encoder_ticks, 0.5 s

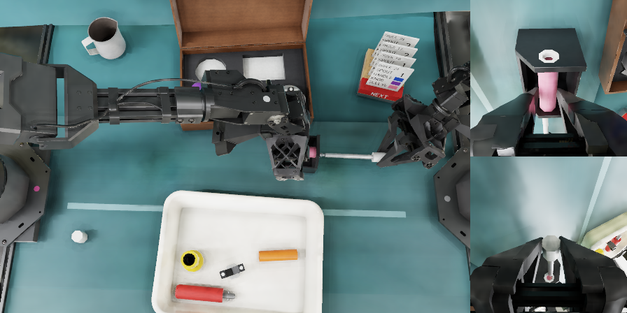R joints -60 -7 64 52 53 90, 75 -271 46, -41 50 -76, -87 4 50, 17. L joints 9 40 -23 -2 57 -167, 85 -107 57, 1 -28 -96, 100 -5 3, 18. Camera -159 -11 792, 30 3 -95, 2 -100 -2
1363,1973,2781,2644,2653,3071,17,2153,2500,1790,2020,2700,148,18

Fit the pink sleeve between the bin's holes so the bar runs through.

1323,1956,2792,2627,2666,3058,0,2153,2500,1788,2017,2699,150,0
